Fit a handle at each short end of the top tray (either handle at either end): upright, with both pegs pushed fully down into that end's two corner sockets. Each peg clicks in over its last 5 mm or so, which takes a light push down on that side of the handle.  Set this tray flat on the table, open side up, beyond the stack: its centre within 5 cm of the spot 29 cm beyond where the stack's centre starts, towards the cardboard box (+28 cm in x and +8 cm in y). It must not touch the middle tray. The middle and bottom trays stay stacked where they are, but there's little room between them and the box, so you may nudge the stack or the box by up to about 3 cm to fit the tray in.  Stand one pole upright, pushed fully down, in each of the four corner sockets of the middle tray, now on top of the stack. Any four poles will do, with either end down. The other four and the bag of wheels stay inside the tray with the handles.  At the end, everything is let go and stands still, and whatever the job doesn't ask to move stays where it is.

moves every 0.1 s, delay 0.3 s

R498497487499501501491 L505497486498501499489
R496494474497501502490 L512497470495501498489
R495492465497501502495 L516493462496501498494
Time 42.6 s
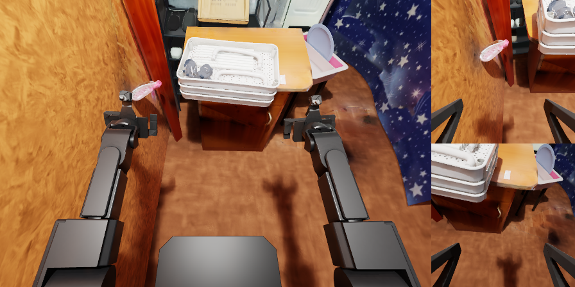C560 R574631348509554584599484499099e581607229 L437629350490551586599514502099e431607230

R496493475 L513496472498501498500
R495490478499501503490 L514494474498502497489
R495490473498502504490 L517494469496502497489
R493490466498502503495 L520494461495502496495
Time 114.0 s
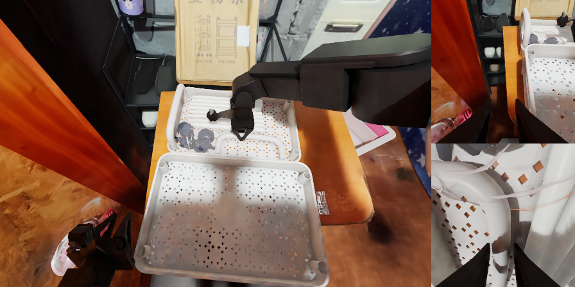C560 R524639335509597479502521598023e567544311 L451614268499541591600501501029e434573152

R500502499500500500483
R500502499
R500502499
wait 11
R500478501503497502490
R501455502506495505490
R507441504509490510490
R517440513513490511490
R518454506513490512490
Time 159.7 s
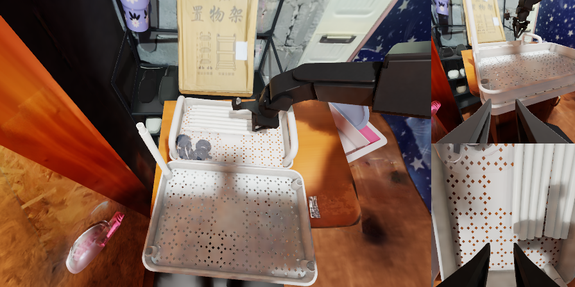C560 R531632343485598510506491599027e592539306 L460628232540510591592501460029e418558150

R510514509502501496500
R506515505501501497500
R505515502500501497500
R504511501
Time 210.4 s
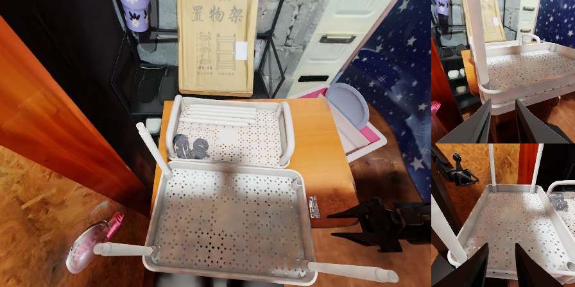C560 R560614266404528501502503600031e640533249 L460628232540510591592501460029e418558150

R497481529504502494500
R496482533502502491500
R493476543505502490500
R493480532504501494500
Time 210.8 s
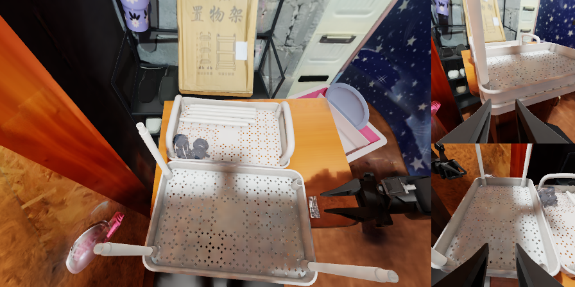C560 R557610277409541503504501600031e640529250 L460628232540510591592501460029e418558150

R489483529503500495496
R487488535502501491500
R485483545505500491500
R489485533504500495500
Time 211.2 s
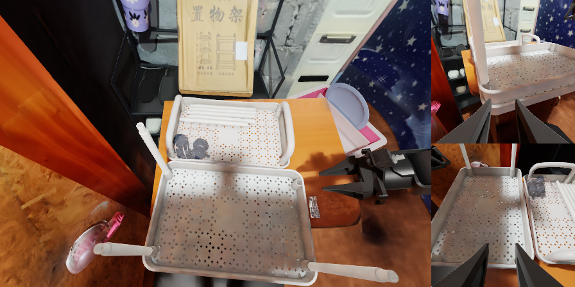C560 R557606288416554506507500600030e640527252 L460628232540510591592501460029e418558150

R493493533503501493500
R495499536502502489500
R489497545504501489500
R488501543503501489500
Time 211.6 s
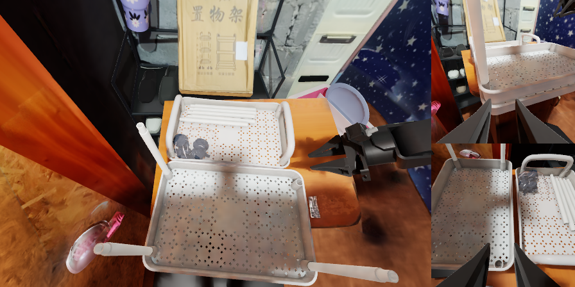C560 R553604299423563507507497600028e638528259 L460628232540510591592501460029e418558150

R490506542502502489500
R491509541502502489500
R495504526502501493500
R495506525501502493500
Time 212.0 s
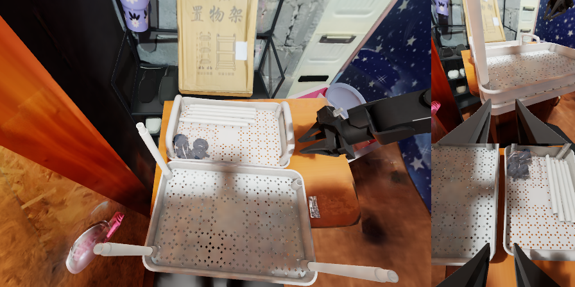C560 R550608314437577509507495600028e632531270 L460628232540510591592501460029e418558150

R496512530501502489500
R490515537501501489500
R491506527501501494500
R496507527501503492500
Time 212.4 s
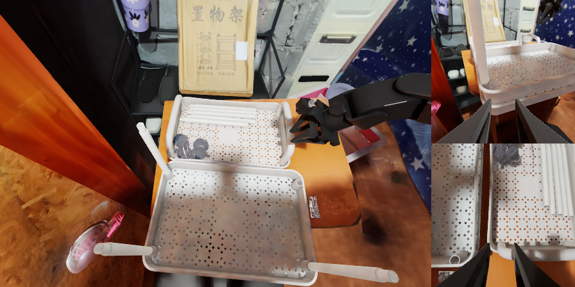C560 R549612322447585510508493599028e627533277 L460628232540510591592501460029e418558150

R498511531501503489500
R490514538502501488500
R491506527502501493500e476496523
R495506527502502493500
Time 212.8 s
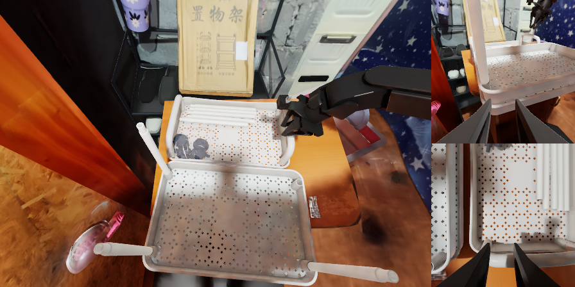C560 R547620333462592511509492599028e617535288 L460628232540510591592501460029e418558150

R499510531501502489500
R494515538501503487500
R490506527502501493500
R495506527502502493500
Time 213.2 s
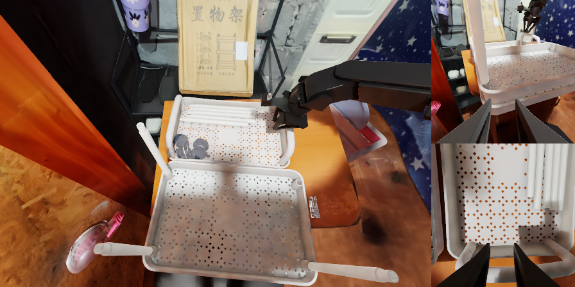C560 R545625341473595512508490599028e608537296 L460628232540510591592501460029e418558150

R500510532501503489500
R497512538502503487500
R491505530502501492500
R498507521502501495500
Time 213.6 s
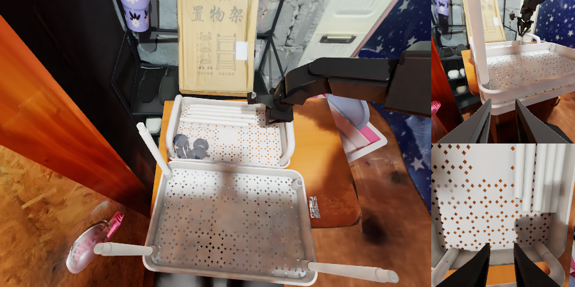C560 R542632350486598513509489599028e596539304 L460628232540510591592501460029e418558150

R506510516502502496500
R506512511501502497500
R499513505
R498512503500500498500
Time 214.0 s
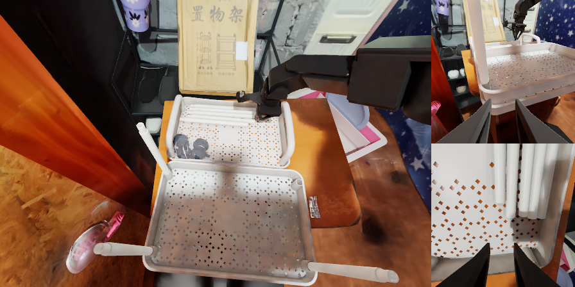C560 R540637360498599515509486599028e582542309 L460628232540510591592501460029e418558150

R500508504
R499506505
R500506504500501499500
R499507503
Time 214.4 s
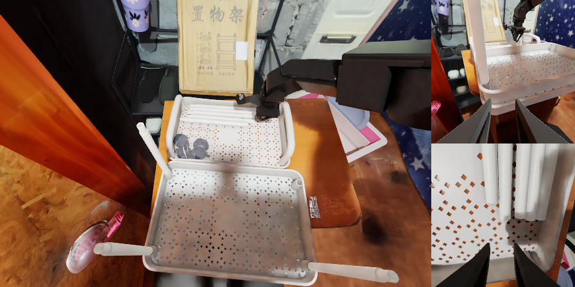C560 R540642361500599515508485599028e578544310 L460628232540510591592501460029e418558150

R499506502500500499500
R499503502
hold
R499499502
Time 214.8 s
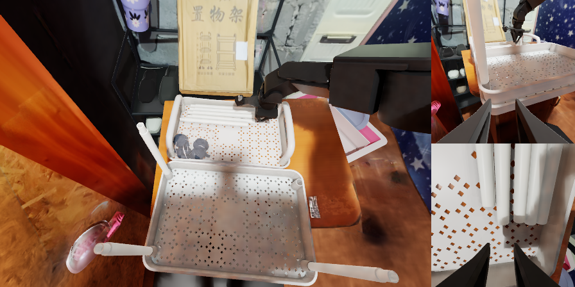C560 R540644362500599515509485599028e575546310 L460628232540510591592501460029e418558150

R499499501
R498499501
R498499500
hold
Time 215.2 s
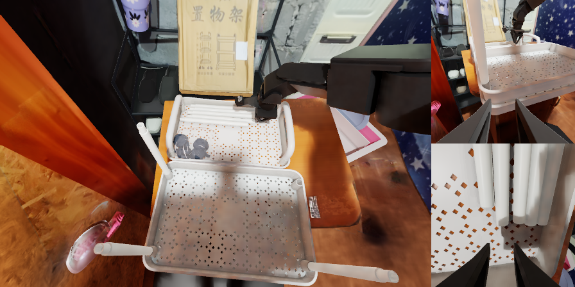C560 R540645362501599515509485598028e574546310 L460628232540510591592501460029e418558150

hold
hold
hold
R501508502
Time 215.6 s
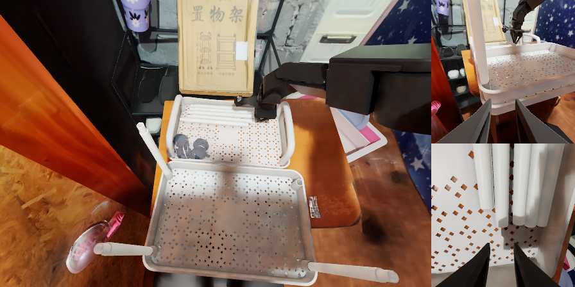C560 R540645362501599515509485598028e573547310 L460628232540510591592501460029e418558150

R502517504
R503520502
R503517501
R498508503
R492502504
R490498503
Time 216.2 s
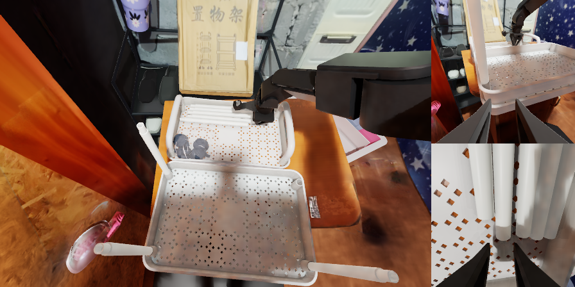C560 R539651363500599515508485599028e568550310 L460628232540510591592501460029e418558150

R495498501
R501499493
R502499485
R498499476
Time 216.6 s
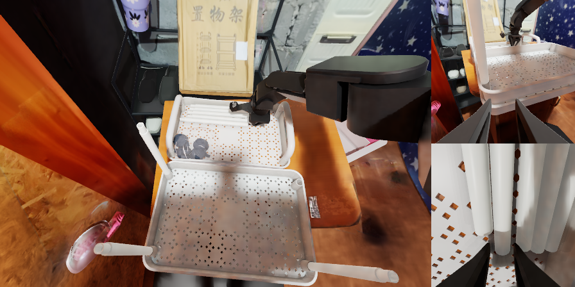C560 R536653364501599515508485599028e565551310 L460628232540510591592501460029e418558150

R504499475
R503498477
R499498476498501502500
R499498484498501502500
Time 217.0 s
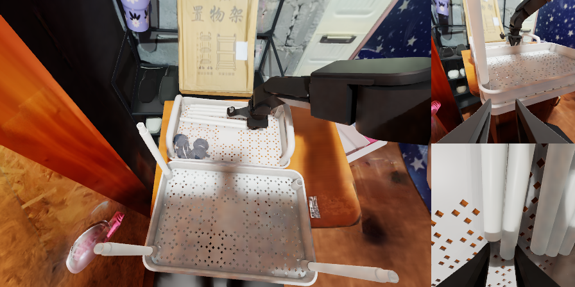C560 R535653357503599516507484599028e569552309 L460628232540510591592501460029e418558150

R501498493
R505497506
R506497512
R507497515
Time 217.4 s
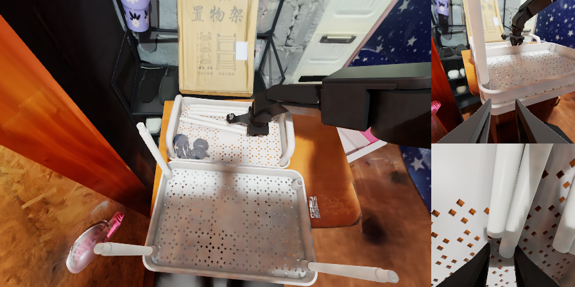C560 R534653352502599515506485599028e574552308 L460628232540510591592501460029e418558150

R508497517502503499500
R507497516501503500500
R507497515
R507497515502502499500
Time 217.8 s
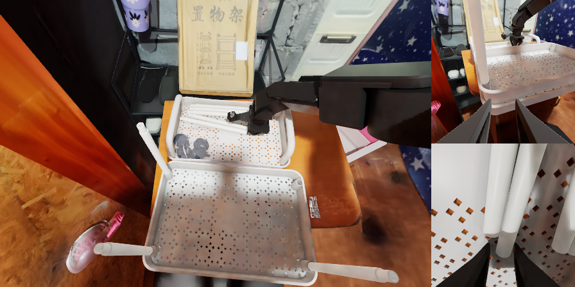C560 R534654353501599513506487599028e573552308 L460628232540510591592501460029e418558150

R507497512
R506497506
R505497501
R504497500
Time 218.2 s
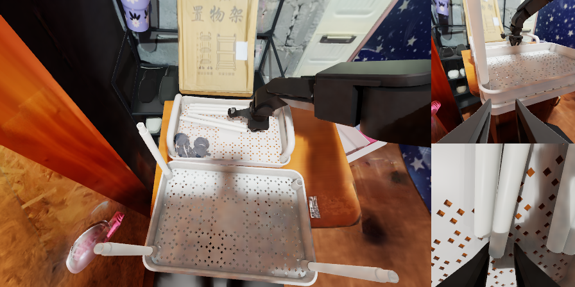C560 R535654357500599513508487599028e570552309 L460628232540510591592501460029e418558150

R502497499
R503497500
R504497500
R504497500
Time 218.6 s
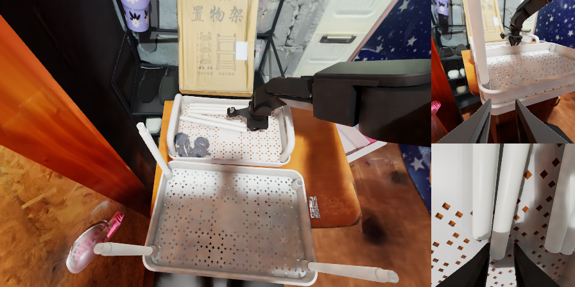C560 R534653358500599514508486599028e569552309 L460628232540510591592501460029e418558150

R505497501
R506497502
R506498502
R503498501
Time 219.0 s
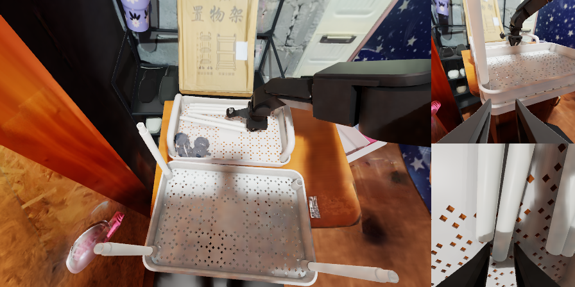C560 R534653357500599514507486599028e570552309 L460628232540510591592501460029e418558150

hold
hold
hold
hold
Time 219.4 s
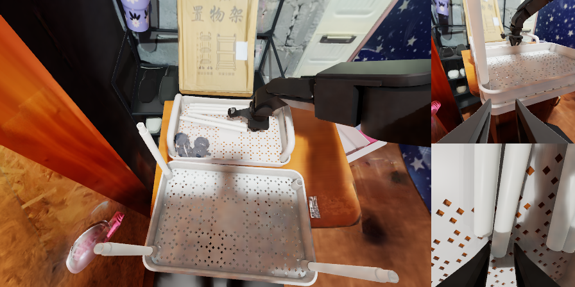C560 R535653357501599514508486599028e571552309 L460628232540510591592501460029e418558150

hold
R498498498500507500500
R497497496500514500500
R491498495500511502500
R488502493499505502500
R487502494499504502500
R487501496499503502500
R487503496
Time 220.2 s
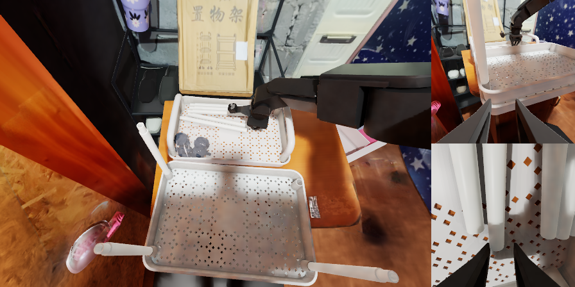C560 R536652358505599515521484596028e573552308 L460628232540510591592501460029e418558150

R490505496
R493505497
R491503497
R490501498500499501472
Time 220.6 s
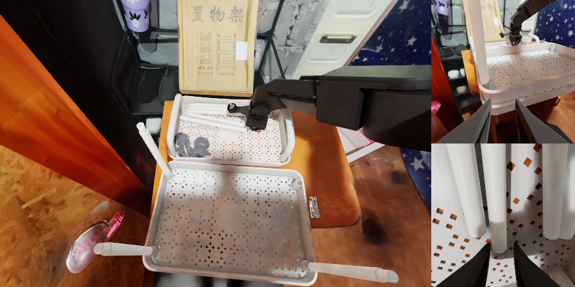C560 R536652357505599515525484595028e573553308 L460628232540510591592501460029e418558150

R490501497500499501472
R490501497499499501487
R490502497499499501489
R492501498500500501489
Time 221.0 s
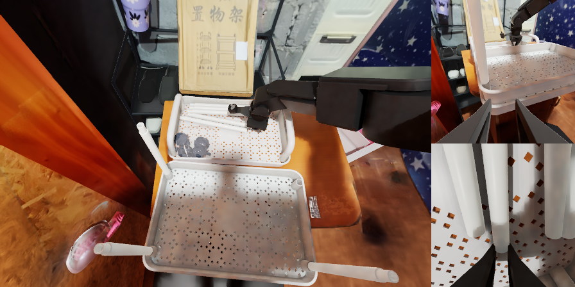C560 R536653357505599515526484595012e573554308 L460628232540510591592501460029e418558150

R495501498500500501489
R496501497
R497501498
R497501498
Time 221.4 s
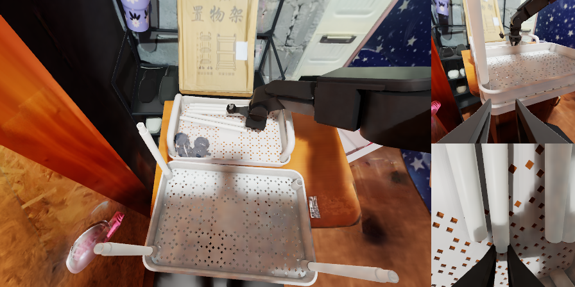C560 R534653357505599515525484595012e572554308 L460628232540510591592501460029e418558150

R497501498
R497501497
R497501497
R498501497
R498501498
R498501498
R498501498
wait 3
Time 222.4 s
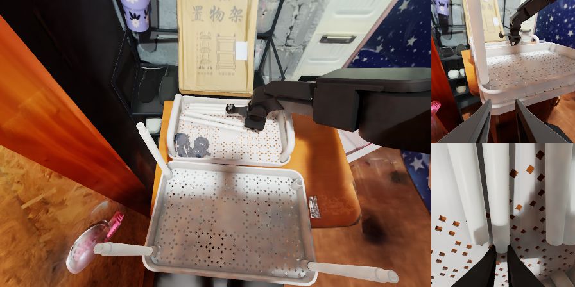C560 R533653357504599515526484595012e572554308 L460628232540510591592501460029e418558150

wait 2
R502498503500498500490
R502497506
R503496507500498499490
R504497510501497499490
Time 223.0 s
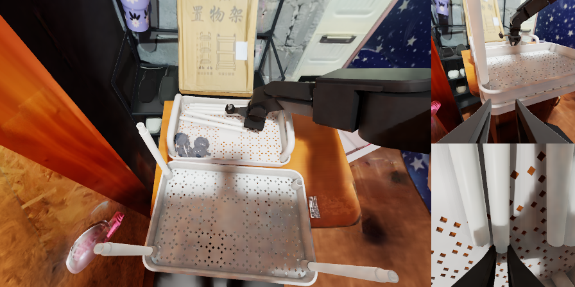C560 R533653357503599515525485596012e571554308 L460628232540510591592501460029e418558150

R504496513502497499490
R506497513502497498490
R508497510502498498490
R509497508502501497490
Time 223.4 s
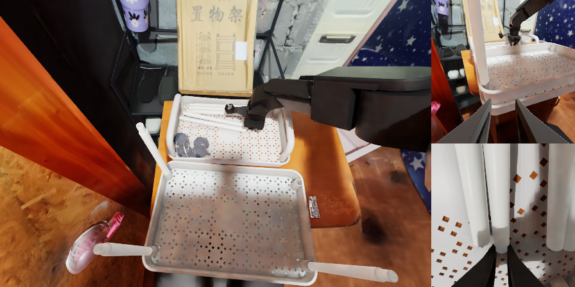C560 R532653358501599513521487597012e569554309 L460628232540510591592501460029e418558150

R509497506501501497516
R509497506501501498516
R509497506501501498514
R508495506
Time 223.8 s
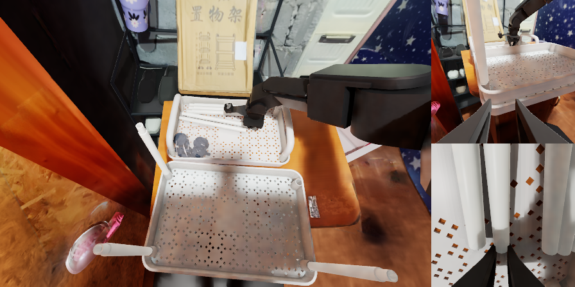C560 R531653359501599514519487597012e567554309 L460628232540510591592501460029e418558150

R507495505
R507495505
R507496505
R507495505
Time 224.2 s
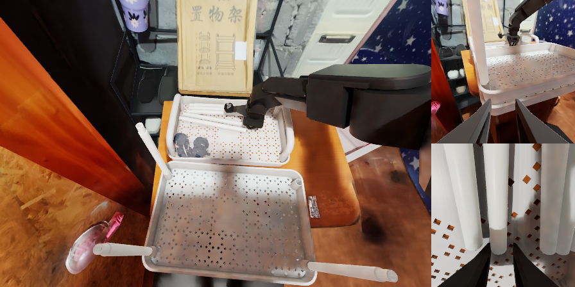C560 R532654360501599514520486597026e567554309 L460628232540510591592501460029e418558150

R507495505
R506496505
R504497504
R504497503
R503497503
R500497502
R500497502
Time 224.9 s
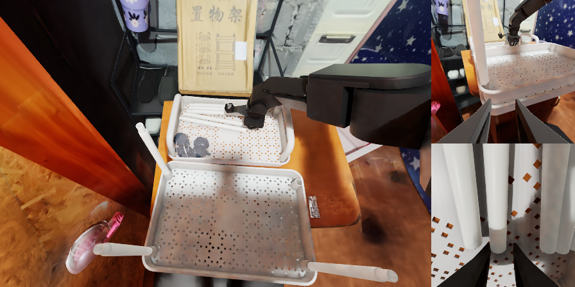C560 R533654360502599514519486597026e567553309 L460628232540510591592501460029e418558150

R500497502
R499497502
R498497501
R498498501
R498499500
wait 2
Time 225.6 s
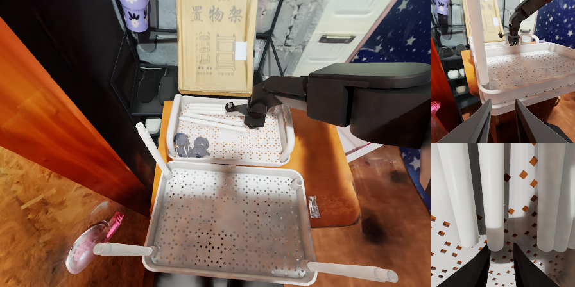C560 R533653360503599514519485597026e567553309 L460628232540510591592501460029e418558150

R503491499
R505483499
R491479497
R478480497
R460488493500499503500
R455494492500499504500
R458497492499499504500
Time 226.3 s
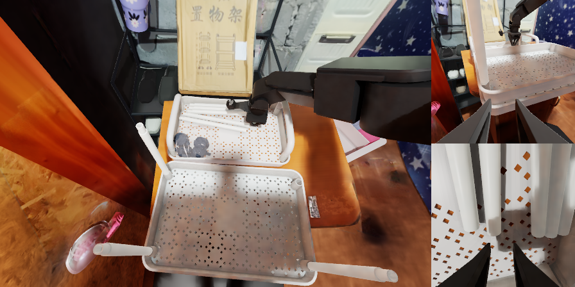C560 R534648360506599514520485597026e570551310 L460628232540510591592501460029e418558150

R459498491499498503500
R467499492
R469500492
R471501491498500502500
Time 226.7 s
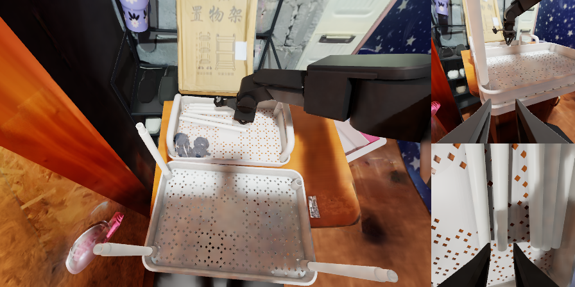C560 R521645359504599516520484597026e565550311 L460628232540510591592501460029e418558150

R480503492
R485505493
R487507493
R484507493
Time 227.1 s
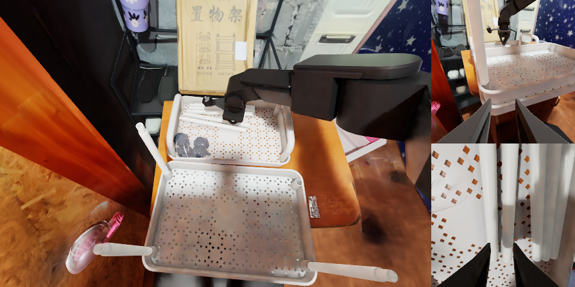C560 R513644358504599516520484597026e560551311 L460628232540510591592501460029e418558150

R483506492
R484506492
R486506493
R486506493499501502500
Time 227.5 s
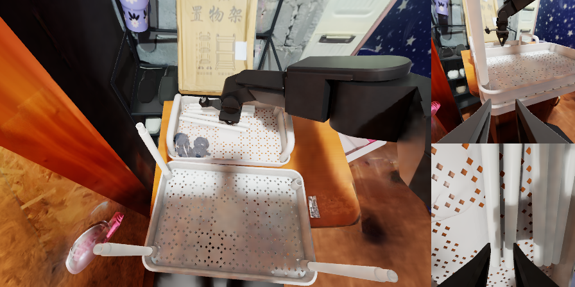C560 R511645358504599516520484597026e558551311 L460628232540510591592501460029e418558150

R488505493
R490504492
R491504493
R491503493
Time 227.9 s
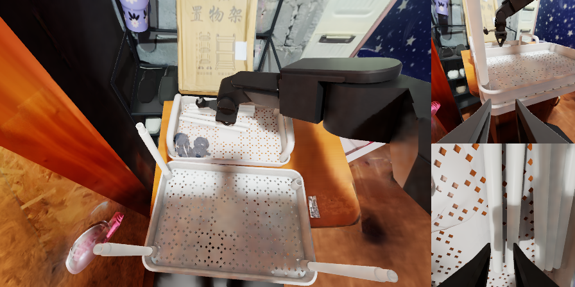C560 R509646358504599516521483596026e555552311 L460628232540510591592501460029e418558150

R492503493
R491503493
R492502494
R495501496
hold
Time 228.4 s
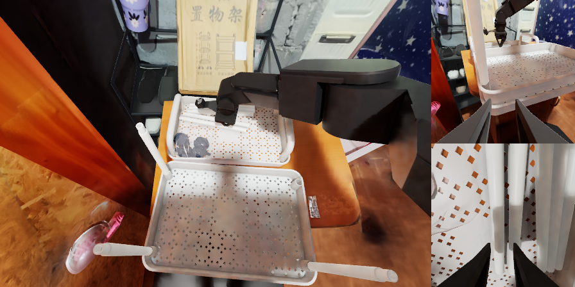C560 R508646357503599515521484596026e555553311 L460628232540510591592501460029e418558150

hold
hold
R500505500
R499509501
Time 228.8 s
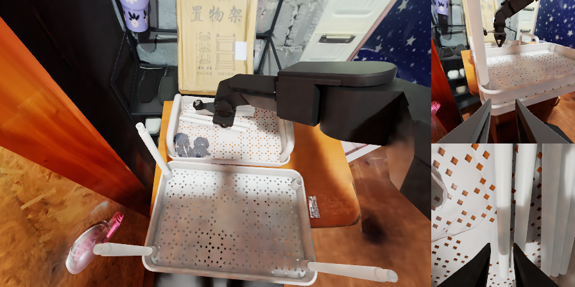C560 R506647356503599515521485597026e554554310 L460628232540510591592501460029e418558150

R500510501
R500505501
R503504502
R504506502
R503509501
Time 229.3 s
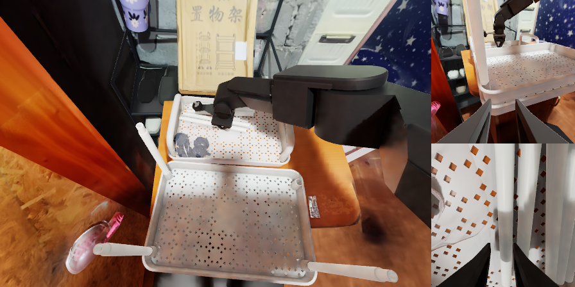C560 R505650356501599514523486596026e552555310 L460628232540510591592501460029e418558150

R502509500
R503507500
R505503501
R505502501
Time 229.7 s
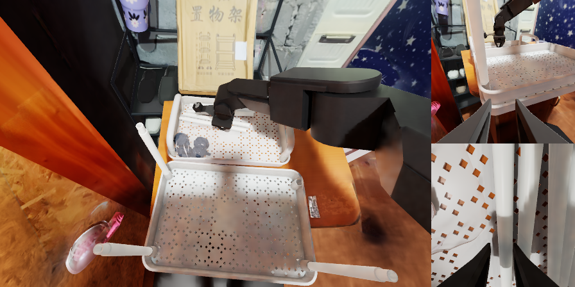C560 R505652357500599514523486596026e550556309 L460628232540510591592501460029e418558150

R504501501
R504501501
R503501501500498498473
R503501500500498498473
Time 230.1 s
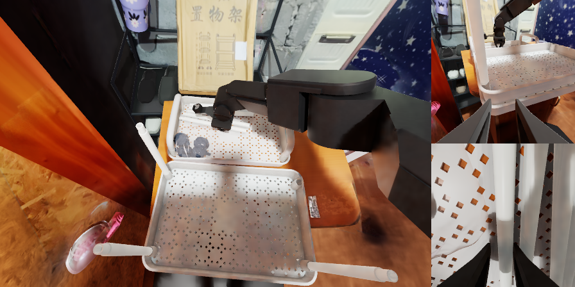C560 R505653357501599514524486596026e549557309 L460628232540510591592501460029e418558150

R502500501501499499485
R502500500500499499485
R502500500500499499485
hold
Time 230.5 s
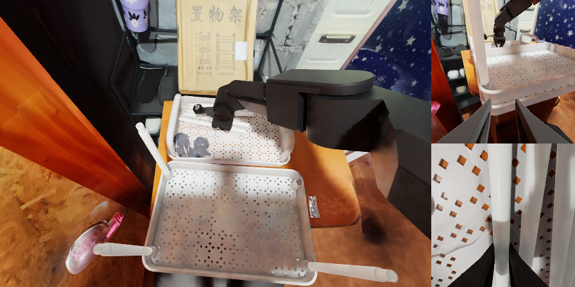C560 R505653357501599514522486596016e548557309 L460628232540510591592501460029e418558150

hold
hold
hold
hold
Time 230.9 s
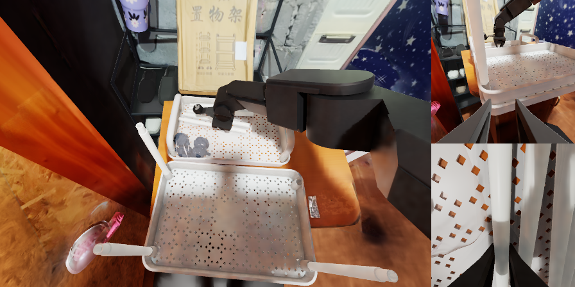C560 R505653357502599515522485597016e550556309 L460628232540510591592501460029e418558150

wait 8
R505492499
R509485499
R520474497
R535464501501501504490
R527447500503502512490
R508436494504501519490
R496437483505499523490
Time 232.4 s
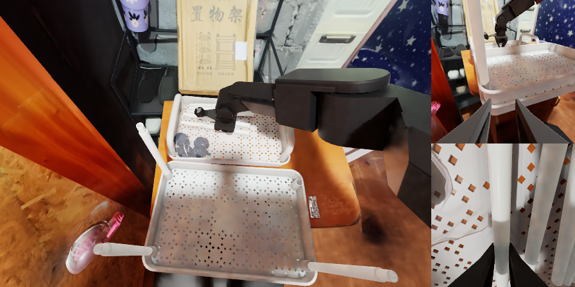C560 R510650354504599514519486597016e557555309 L460628232540510591592501460029e418558150

R498443479506499524490
R509452475505499523490
R516457476505500522490
R516460475505501521490
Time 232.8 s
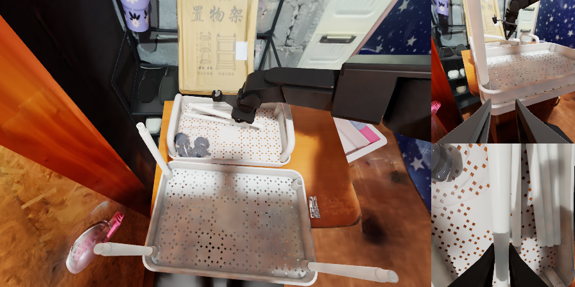C560 R517632351483597520525485596016e584548306 L460628232540510591592501460029e418558150

R516462473505501521490
R516460475506500521490
R519460477506501520490
R520460478506501520490
